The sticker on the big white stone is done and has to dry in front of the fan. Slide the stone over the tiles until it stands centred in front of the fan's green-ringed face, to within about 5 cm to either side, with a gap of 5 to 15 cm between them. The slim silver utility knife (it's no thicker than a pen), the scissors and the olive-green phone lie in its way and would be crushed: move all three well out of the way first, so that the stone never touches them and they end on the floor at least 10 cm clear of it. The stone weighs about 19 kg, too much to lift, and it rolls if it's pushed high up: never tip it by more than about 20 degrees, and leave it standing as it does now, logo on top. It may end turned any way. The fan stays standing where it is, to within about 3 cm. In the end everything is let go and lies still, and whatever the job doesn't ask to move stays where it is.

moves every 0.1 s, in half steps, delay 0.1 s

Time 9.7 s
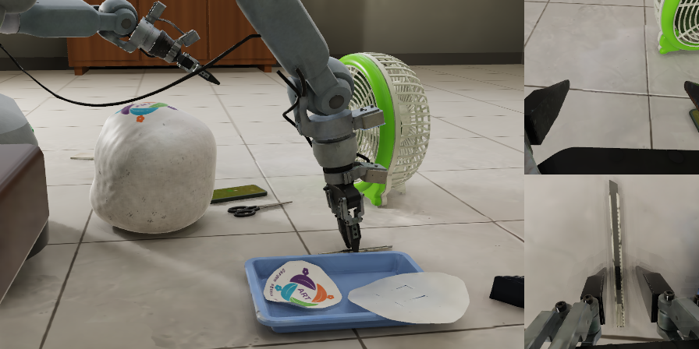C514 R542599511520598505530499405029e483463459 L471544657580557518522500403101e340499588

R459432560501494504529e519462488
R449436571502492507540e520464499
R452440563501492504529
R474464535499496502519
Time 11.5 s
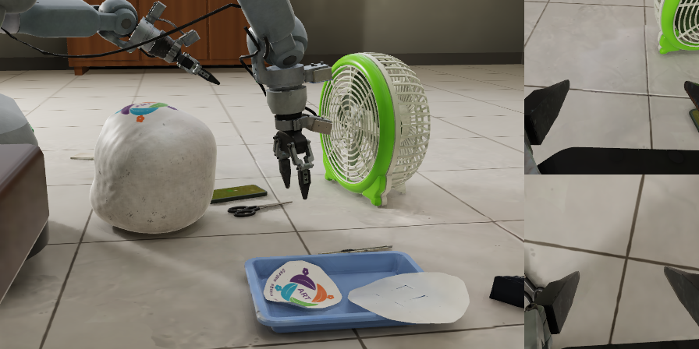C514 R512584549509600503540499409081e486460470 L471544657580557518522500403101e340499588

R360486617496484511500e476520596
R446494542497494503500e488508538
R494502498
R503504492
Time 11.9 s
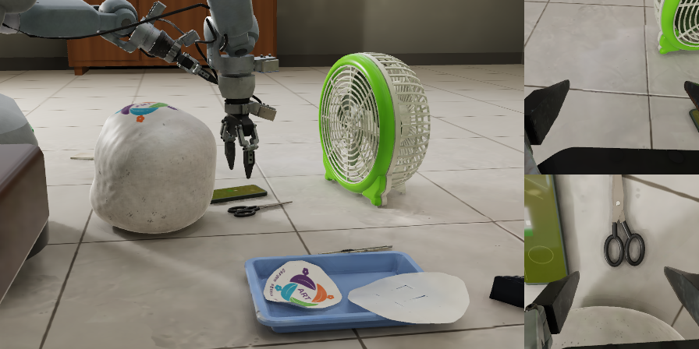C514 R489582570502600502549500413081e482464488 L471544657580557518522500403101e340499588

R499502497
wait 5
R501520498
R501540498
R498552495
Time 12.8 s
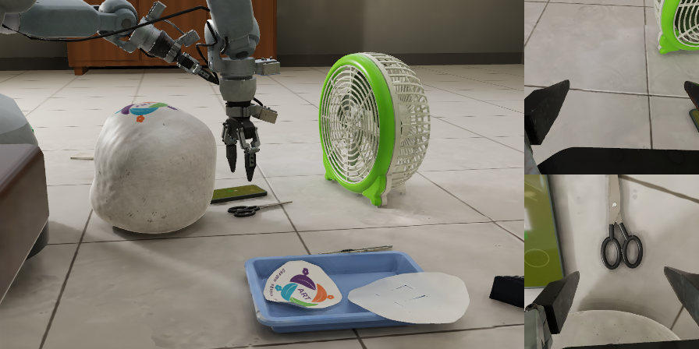C514 R490584569503600501548500412081e481465489 L471544657580557518522500403101e340499588

R497552497
R499550497
R499550497
R501546496e487508525
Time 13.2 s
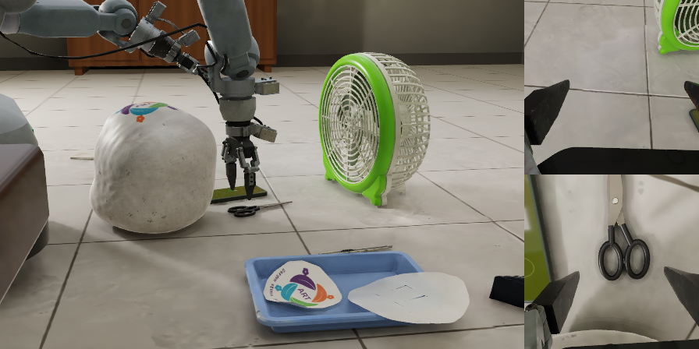C514 R489594569502600501548500412081e478469493 L471544657580557518522500403101e340499588

R501542496e487506525
R505528498
R503516497
R498508499500500500464
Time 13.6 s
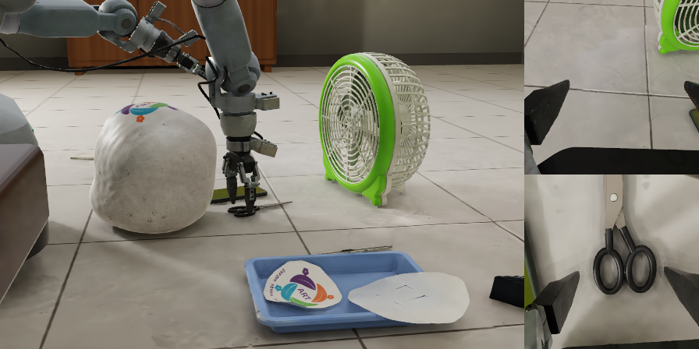C514 R490601568502600501548500412081e475471497 L471544657580557518522500403101e340499588

R497502501500500500463
R497500503502500501473
R497496501502500501488
R503496499500500500488
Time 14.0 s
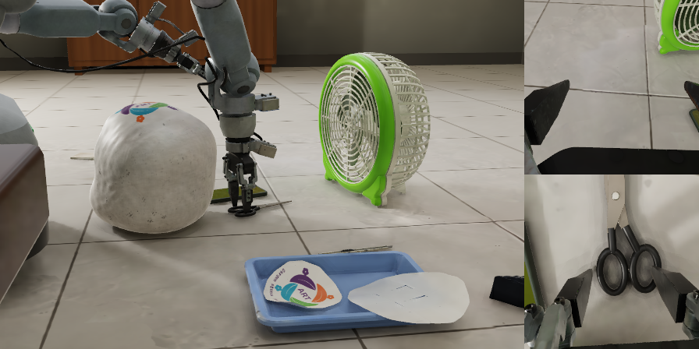C514 R489602569502600501548500412057e475471497 L471544657580557518522500403101e340499588

R503496499500500500488
R504476495
R507454488
R520436467
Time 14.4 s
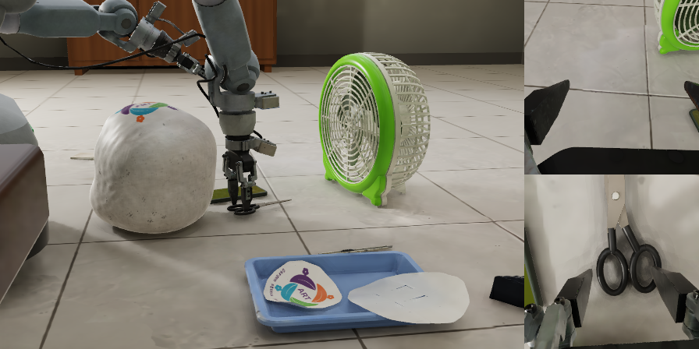C514 R489599567502600501548500412057e477470494 L471544657580557518522500403101e340499588

R524430451
R516456468
R501482496e513482492
R490496509e505490508
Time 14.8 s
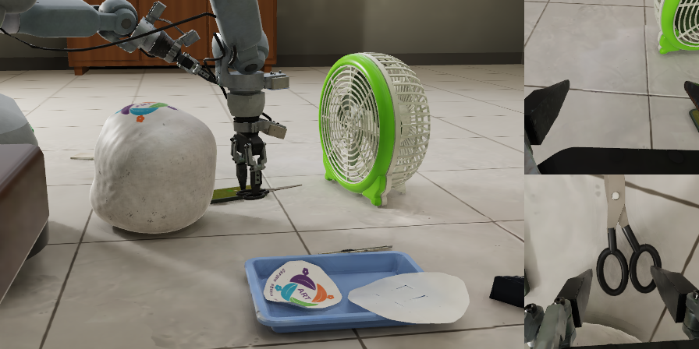C514 R494589559502600501547500412057e483464483 L471544657580557518522500403101e340499588

hold
R499498504
R499498504
hold
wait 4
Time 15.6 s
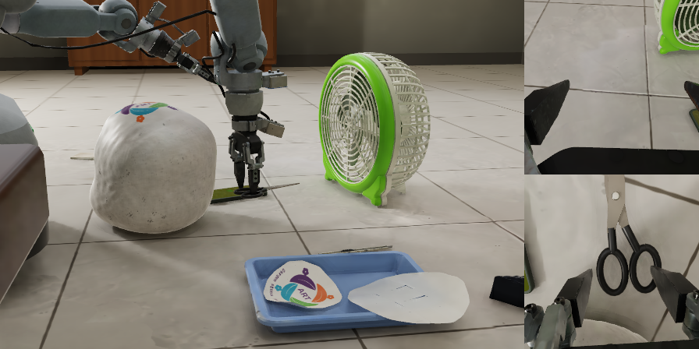C514 R493589560502600501548500412057e484462483 L471544657580557518522500403101e340499588

R510494472500504500490
R522486446
R523490447
R522494451
R519496443500502500490
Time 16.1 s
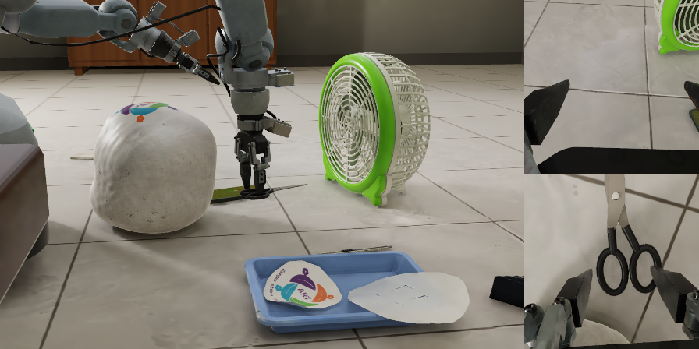C514 R496587552502600502546501411057e486460476 L471544657580557518522500403101e340499588

R527498437e514472462
R523504442e513474469
R524506439500502500490
R527510437
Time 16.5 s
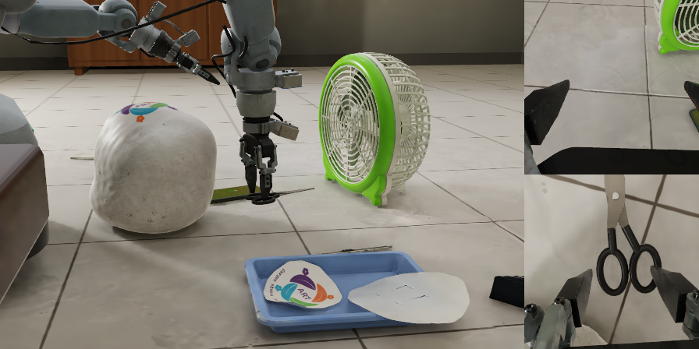C514 R500587541502600502545501411057e488456469 L471544657580557518522500403101e340499588

R524514440
R522518440500502500490
R521520437
R520524439497504501490e504488484
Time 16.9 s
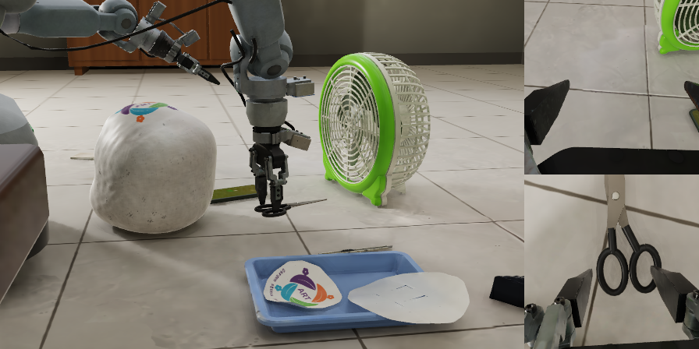C514 R505590530502600502543501410057e488454462 L471544657580557518522500403101e340499588

R522528438497504501490e502490488
R525520447
R519520458
R512526466
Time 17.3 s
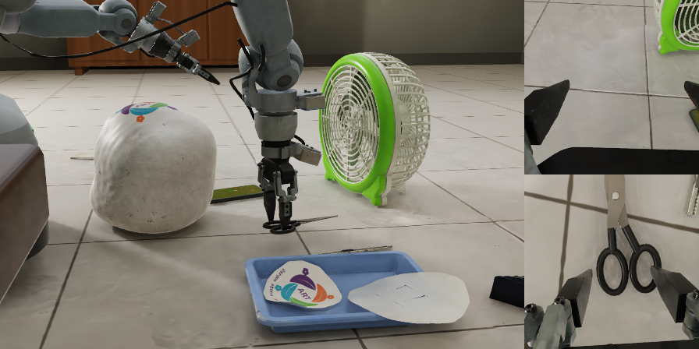C514 R509594521502600501542500409057e488453459 L471544657580557518522500403101e340499588

R516534457
R515538459
R510526474e502500511
R502516488e505494515
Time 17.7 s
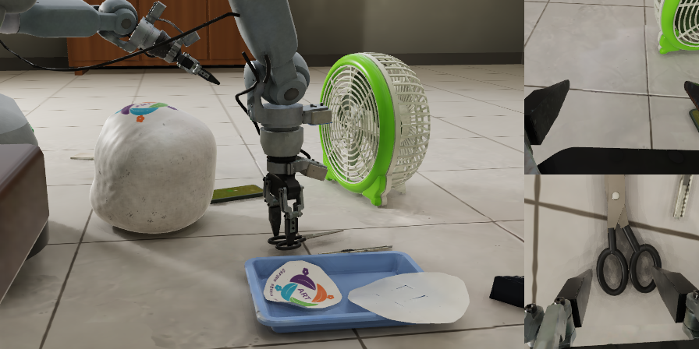C514 R511600515502600501542501409057e488455459 L471544657580557518522500403101e340499588

R503504497499500497523
R503500497501502498523
R499500496500500500518
R503500492500500500506
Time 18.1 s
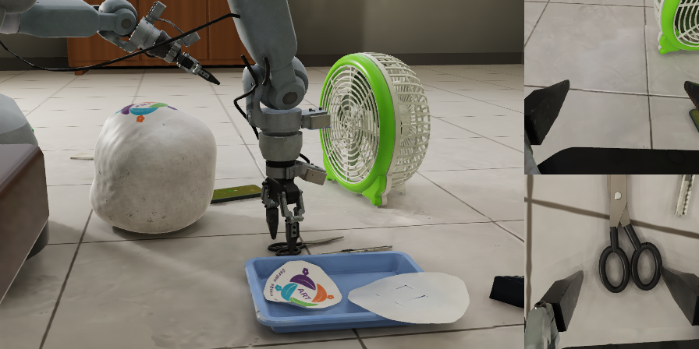C514 R511601515502600501541500409076e488455461 L471544657580557518522500403101e340499588

R504500495
R505500493
R502500494
R498476495
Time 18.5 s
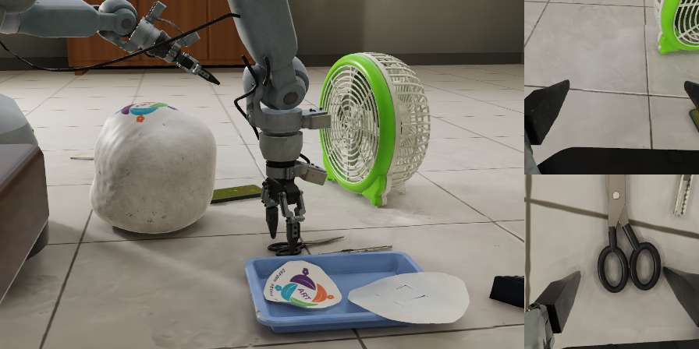C514 R511601515502600502541501409079e488454460 L471544657580557518522500403101e340499588

R493452495
R472436496500500500491
R451430493502500501491
R437432492501498503484
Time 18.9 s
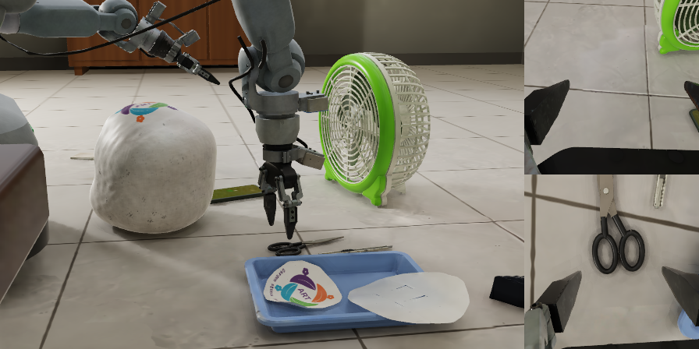C514 R508592512503600500541499409075e489448454 L471544657580557518522500403101e340499588

R437434492501498503489e501454456
R460460500502498501493
R485486501
hold
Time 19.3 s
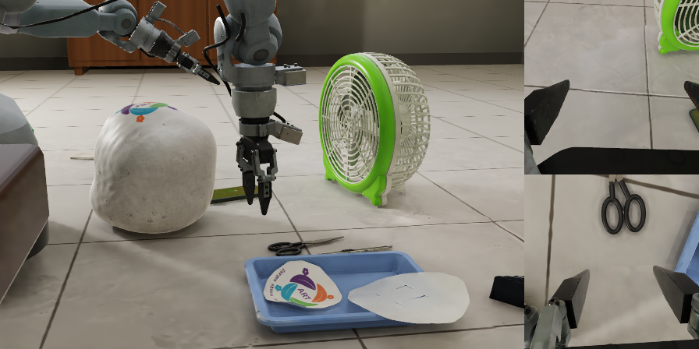C514 R499582510502600501541500409063e490442446 L471544657580557518522500403101e340499588

hold
hold
L493518489495496513500
L485536476490492526500
L493536461489490530500
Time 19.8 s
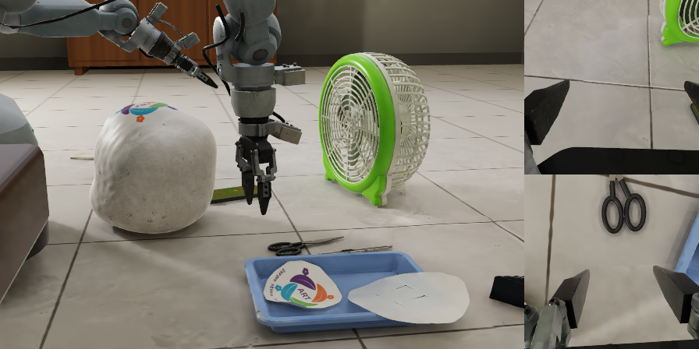C514 R499581510502600501542500409062e490442446 L469548656575563519525499403101e340499589

L497536456488490532500
L498540448487490536500e456342780
L472566443487490553500e500326783
L448602421483486566500e550340737
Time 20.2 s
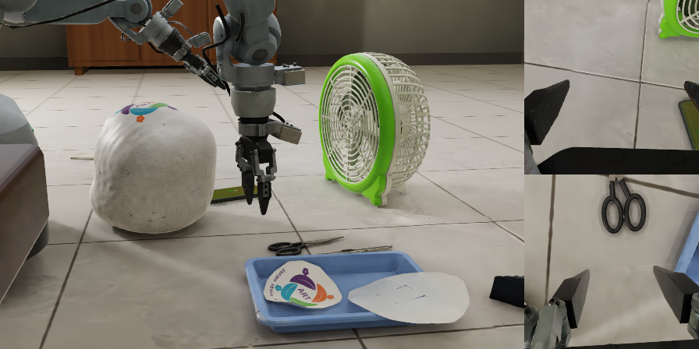C514 R499581510502600501542500409062e490442446 L475547649569570518530495405101e339491606

L427620420482482574500e590362688
L420602452490486562500e580394633
L432588458496488552500e572440573
L469562457500494534500e565488521
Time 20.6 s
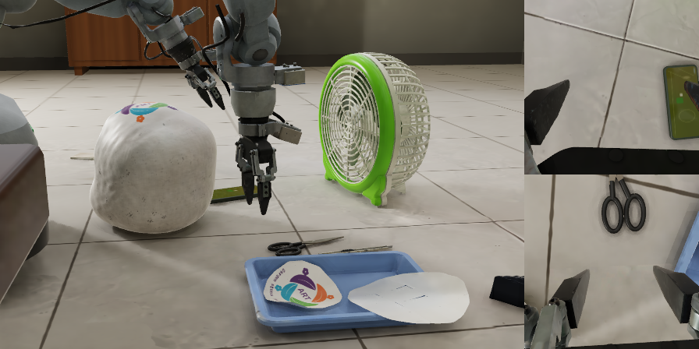C514 R499581510502600501542500409062e490442446 L470561636544589514539495408101e349476631

L506542436496498518500
L512536436496498511500
L512536438496498511500e549516488
L512534436496498511500e554510492
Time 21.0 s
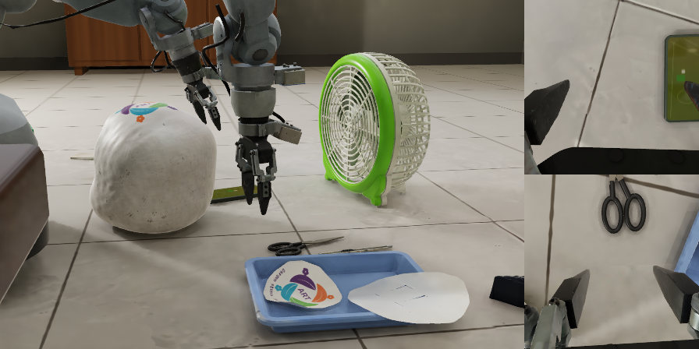C514 R499581510502600501542500409062e490442446 L469570624530595513542499409101e359477631

L513520464500498506500
L513522458498498506500
L514528450499496508500e548506490
L519528437497498508500e558502491
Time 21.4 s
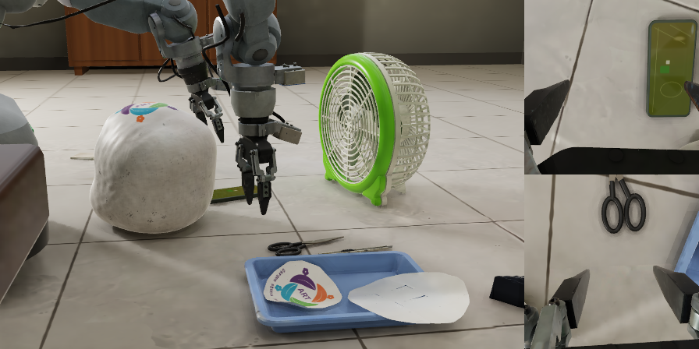C514 R499581510502600501542500409062e490442446 L471575614524596512544500410101e368480628

L514518462500500506500
L510516474500500506500
L510516474e536492500
L509514469499498504500e538486505
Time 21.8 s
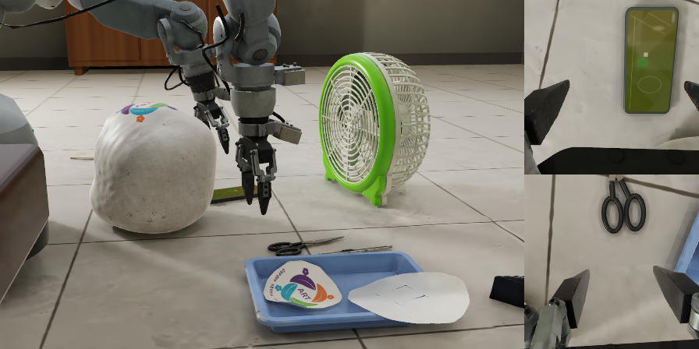C514 R499581510502600501542500409062e490442446 L474579605520597510545500411101e376481626

L507510481
L508508484
L503508486499500502500e526486505
L504506489e528480510
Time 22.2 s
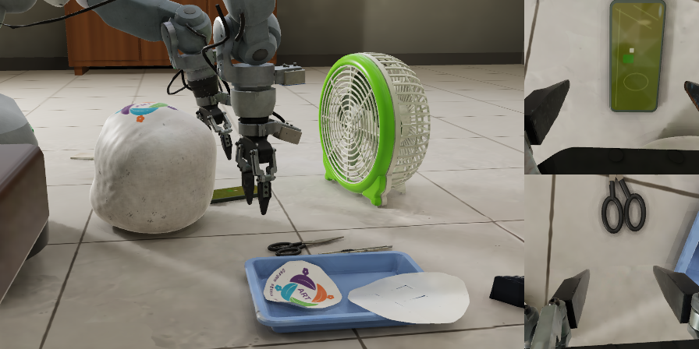C514 R499581510502600501542500409062e490442446 L475581600519598509545500411101e382479626

L506504496501500503500
L503506492
L505506487
L502504494e518488504
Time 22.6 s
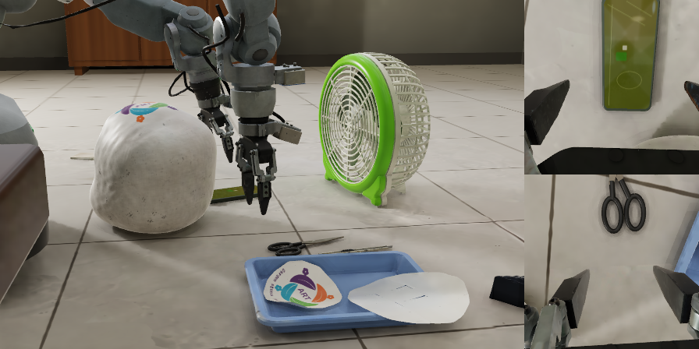C514 R499581510502600501542500409062e490442446 L476581598517598509546500411101e385477627

Le514486507
L502500507
L501502504
hold
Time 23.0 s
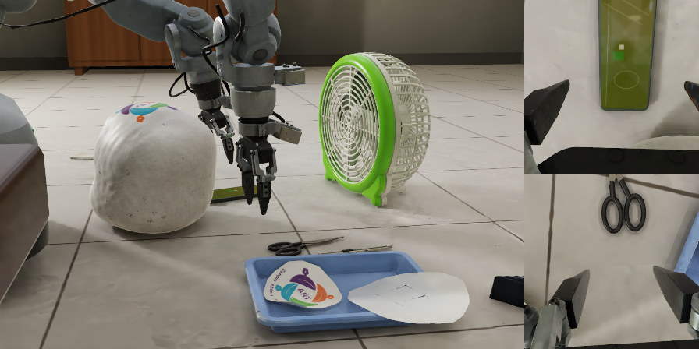C514 R499581510502600501542500409062e490442446 L477582597517598509546501411101e387476627

hold
hold
L504520501
L510540502
L509550503501500503495
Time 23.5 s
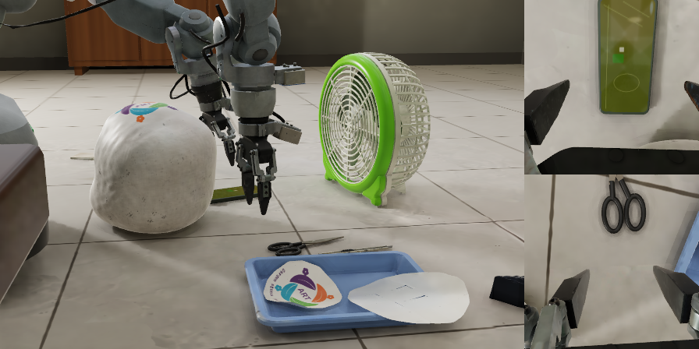C514 R499581510502600501542500409062e490442446 L478584597518598509545500411101e388476626

L507552505501500503495e530502483
L507552505499500502495e529500485
L509550510
L509544512
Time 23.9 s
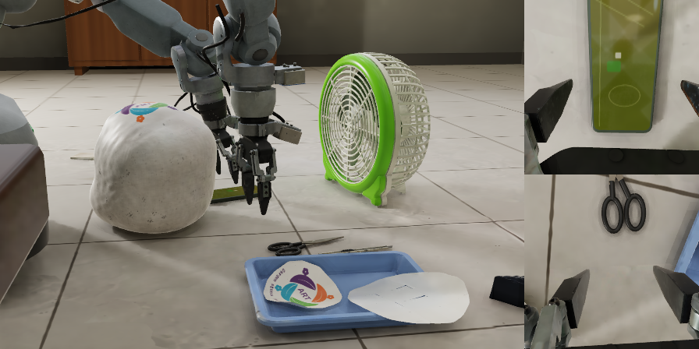C514 R499581510502600501542500409062e490442446 L480594597517598508545500411096e393478622

L505542508
L502530507
L497518503
L499508502502500501463e512492502
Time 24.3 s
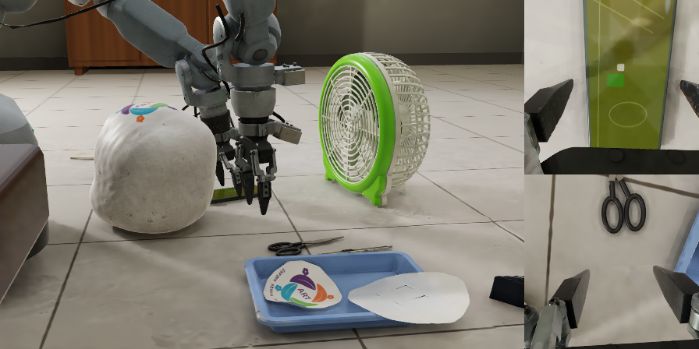C514 R499581510502600501542500409062e490442446 L481601598517598509546500411096e396479619

L499504497502500501463e510492502
L502498501502500501473
L501498503500500500486
L504498501500500500486
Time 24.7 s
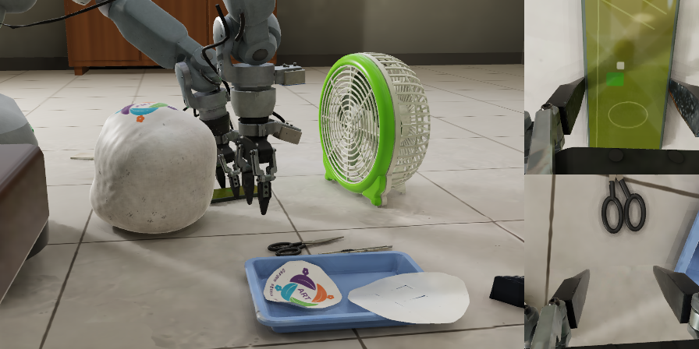C514 R499581510502600501542500409062e490442446 L481602598516598509546501411073e397479619

L504498501500500500486
L497476508
L492454510
L484434532
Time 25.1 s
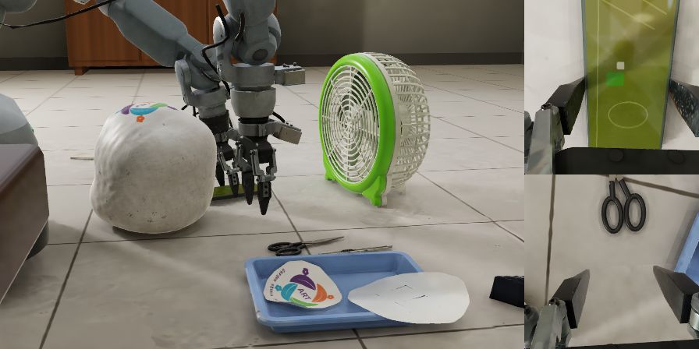C514 R499581510502600501542500409062e490442446 L479600599515598510546502411073e396477621

L475428544
L485454531
L501482503
L505494485
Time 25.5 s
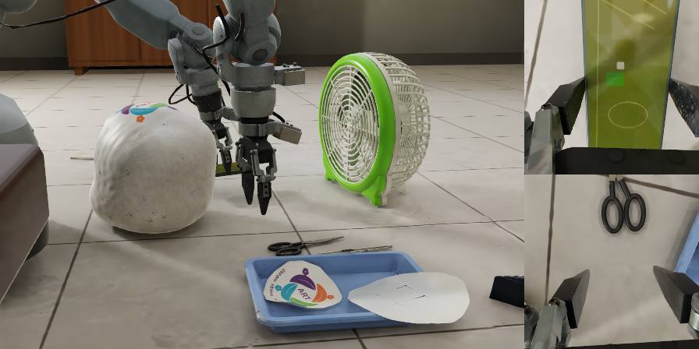C514 R499581510502600501542500409062e490442446 L476590607516598510546502411073e390472629

L502496494
L501498496
hold
hold
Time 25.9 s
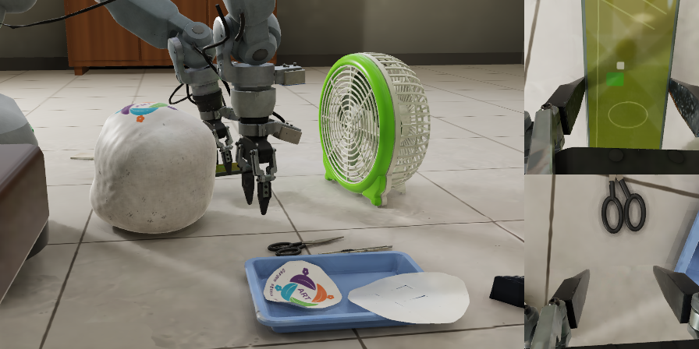C514 R499581510502600501542500409062e490442446 L476589606516598510546501411073e389472630

L485492524
L468486548
L469488550
L473492545
L471492545499500497490
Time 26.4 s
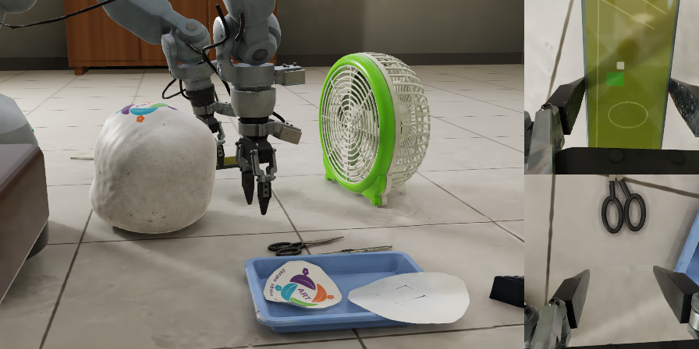C514 R499581510502600501542500409062e490442446 L470588614516598509546501411073e384469634

L467496556e476468530
L464504553e480470527
L465508551
L463508555502498501490
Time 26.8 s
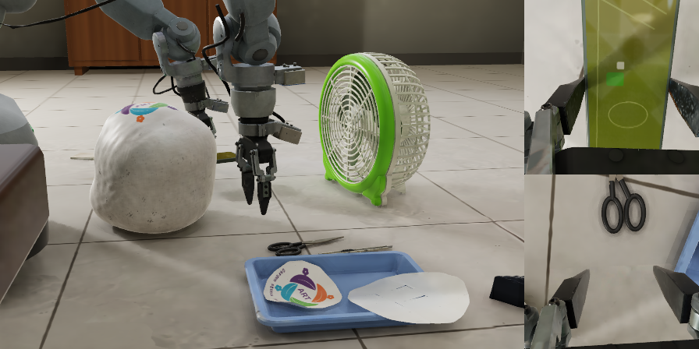C514 R499581510502600501542500409062e490442446 L464587624517598509546500411073e379464639

L461514554
L459522555
L458524553
L459526555
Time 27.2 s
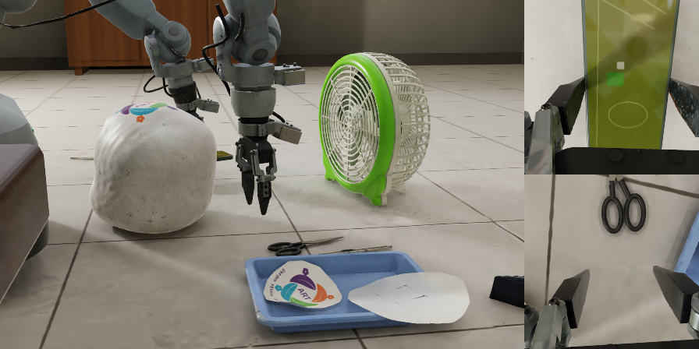C514 R499581510502600501542500409062e490442446 L458589634517598509547500412073e374461642

L459530553501498503490e495486509
L464526547e499486508
L472524543
L480526537
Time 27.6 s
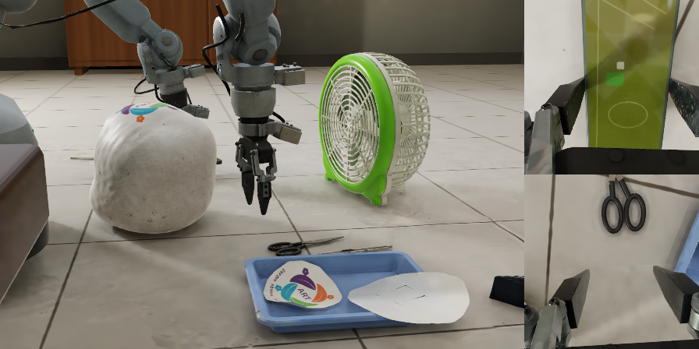C514 R499581510502600501542500409062e490442446 L451594643516598509548501412073e372460643

L475534540
L473540535
L485530518
L490518509
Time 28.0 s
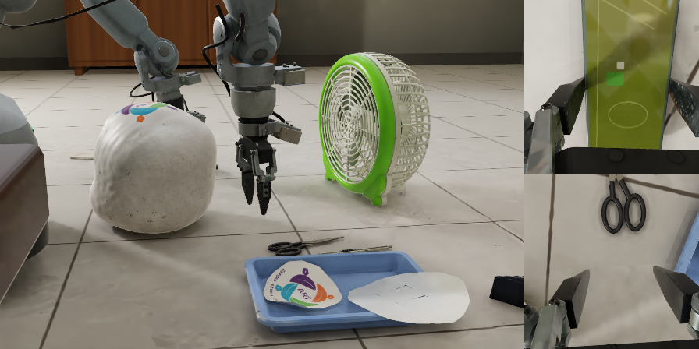C514 R499581510502600501542500409062e490442446 L448600649516598510548501412073e372461643

L499508504500500500520
L497504501500500500520e508494503
L495504502500500500516e508494503
L497502501502500501505
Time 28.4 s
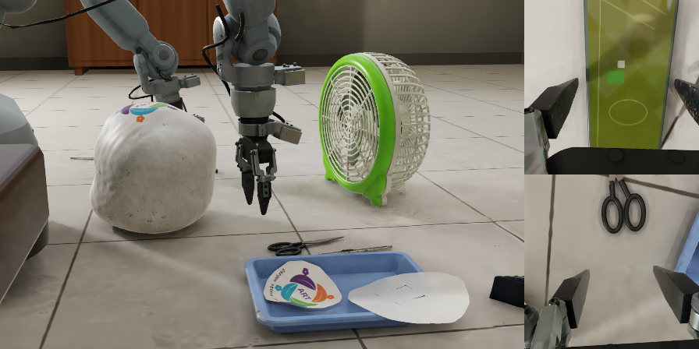C514 R499581510502600501542500409062e490442446 L447601649516598509548500412090e373461642

hold
hold
hold
L495478496
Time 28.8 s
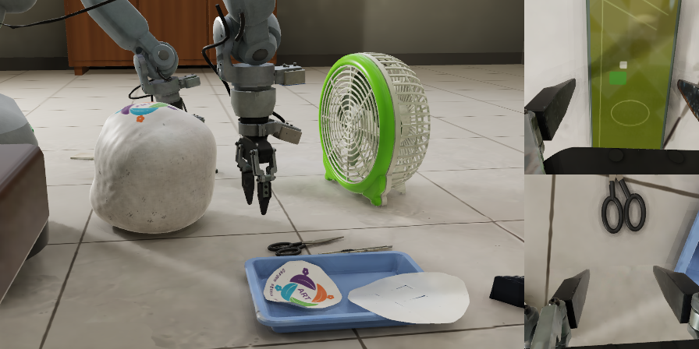C514 R499581510502600501542500409062e490442446 L447601650516598510548501412092e373460643

L494454494
L478434484500500500491
L468428465499502497491
L461430454499502497486
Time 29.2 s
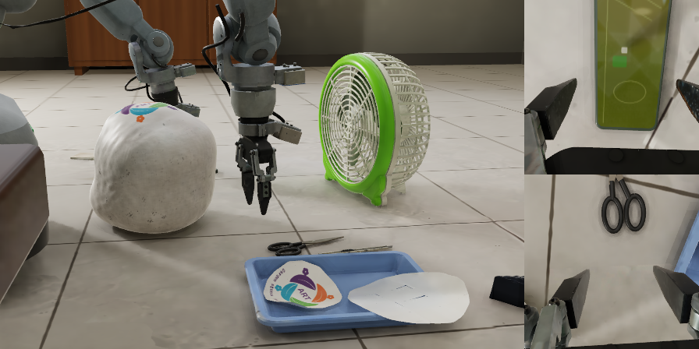C514 R499581510502600501542500409062e490442446 L443592648515598511549502413088e367455646

L464432453498500499490
L484458469498502499494
L500484487
L502496501
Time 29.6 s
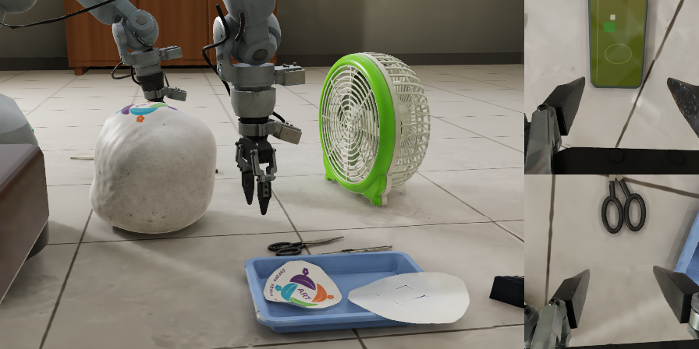C514 R499581510502600501542500409062e490442446 L437582641516598510548501412076e359448649

L501498504
L501498504
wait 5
R479496499504498499494 L486494474496498499494
R459492496509496499494 L475488446492496497494
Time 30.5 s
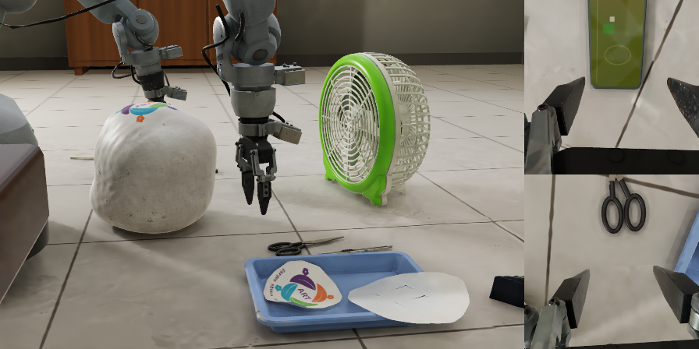C514 R499581510503600502542500409062e489441446 L437582641516598510548501412076e358448649

R462494495506496500495 L477492451492498497495
R459494496506496500490 L479492448492500497490
R456490499509494499491 L472488441492498497491
R443492494510494502494 L466488428490498498494
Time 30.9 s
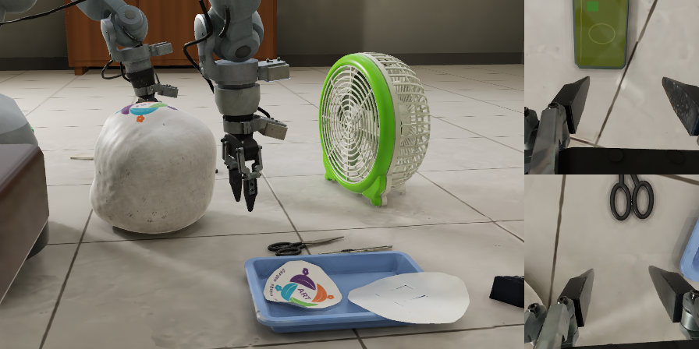C514 R492579510505600507544504410052e488440440 L433579632519598506550496413066e354446650

R442492496510494502490 L466488428490498498490
R443492494511494500491 L464488429491498497491
R442490496511494500493 L461488426491498497493
R459494496506496502500 L473494450494500500500
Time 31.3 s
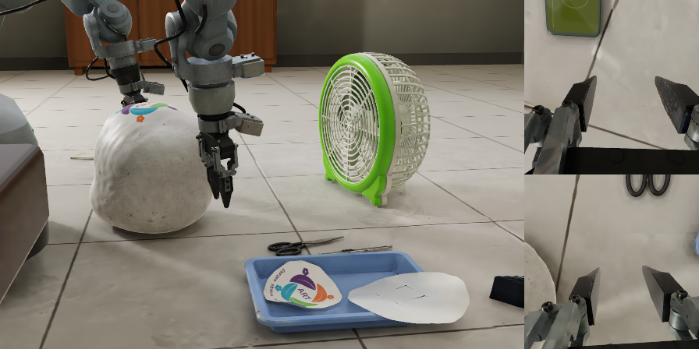C514 R482578509505599515548510413042e485439434 L427576619521598500551489415055e349444650

R460494498506496500490 L475494451494500500491
R458492500510494497490 L472490443492498497491
R438492495510492502493 L461488426490498498494
R461496496508496503500 L471492451492498499500
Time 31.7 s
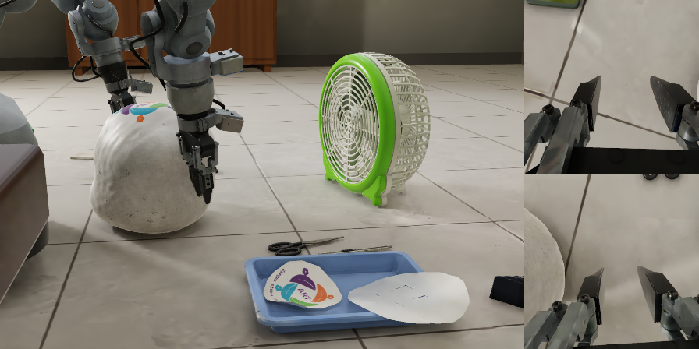C514 R475576509506598521552515416032e483439430 L422574608523597496552484416046e346443649

R463494497508496501489 L475492453492498499491e479502494
R458492500511494498489 L469490444492498497491e477504494
R441492498511492500493 L466486430490498498494
R443492499511494500491 L468486429490498498489
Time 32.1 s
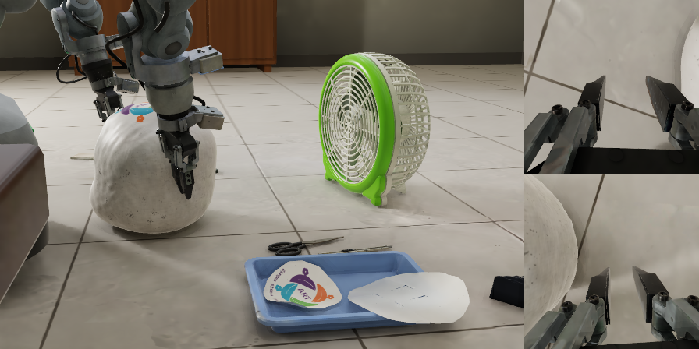C514 R467574509506596528555520419022e480438425 L417572598525597491553479418038e342443649

R442492500510496502492 L466486428491496497490
R441494500508496501494 L461488424488496498493
R461496501506496502500 L473494450492500499500
R461496501 L479492452492500499488
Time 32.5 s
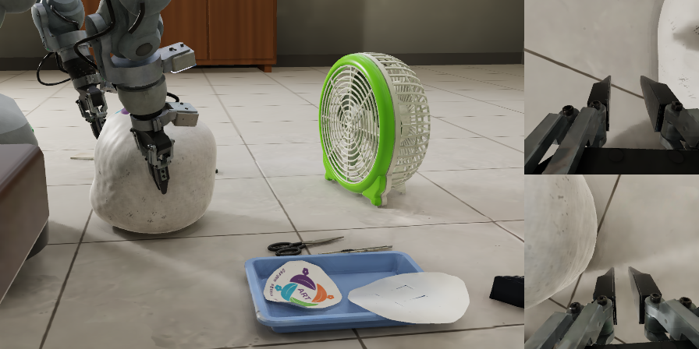C514 R457573509506594535558525423014e478439423 L411569585527595486554473421028e339443648

R459494507504500501500 L477490441491496497488
R441494511506500502500 L468488423486496497492
R460498505 L477494447490498498500
R461498509503500503500 L485496448492500497500
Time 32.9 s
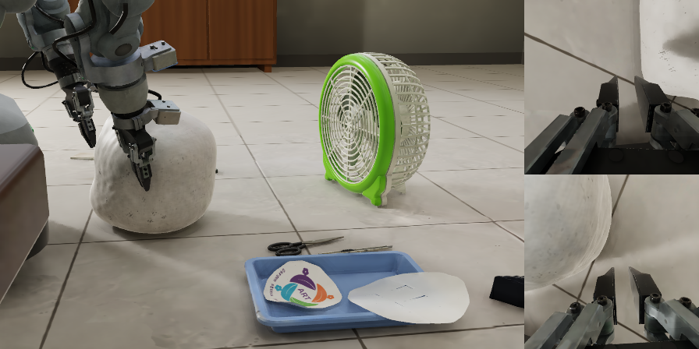C514 R450572510505593537558527423014e477441423 L408567575530593480555466424016e338445647

R460496517506500502500 L487494436494498494500
R446496519505498504500 L482492419491498495500e493534485
R448498521505500504500 L489498419491498495495e494542481
R448498526508500503500 L504500423491498490495
